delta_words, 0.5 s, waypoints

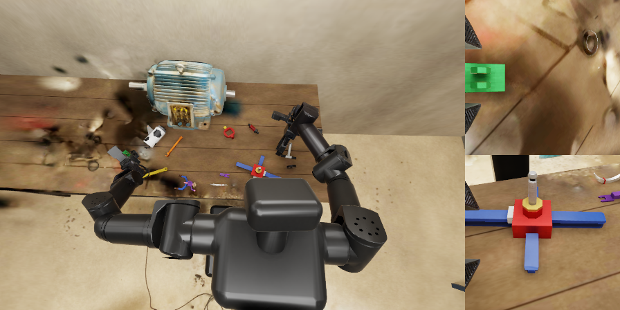R 256 1063 338, -33 76 -55, 24 64 73, 50. L -606 1125 326, -52 72 47, 69 2 72, 55. Camera 1179, 0 96 29, 100 0 0

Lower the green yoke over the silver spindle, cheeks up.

R right 0 open 1 L left 8 down 11 away 10 tipaway 1 close 42
